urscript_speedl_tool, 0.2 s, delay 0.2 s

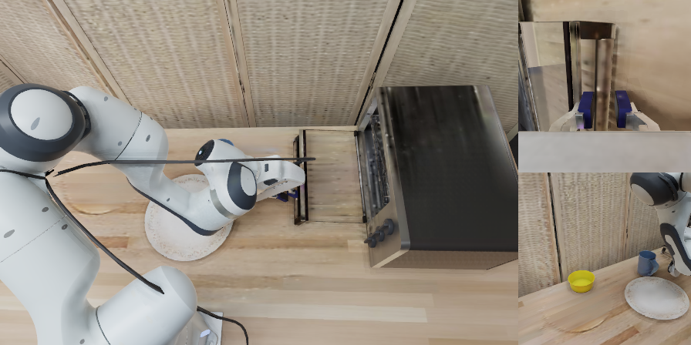R 25 881 364, 64 77 -4, -77 64 -2, 22. Camera 919, -6 89 44, 100 6 0

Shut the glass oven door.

speedl(in_tool([-0.003, 0.000, 0.000, -0.01, 0.01, 0.02]), a=5)
rq_move(187)
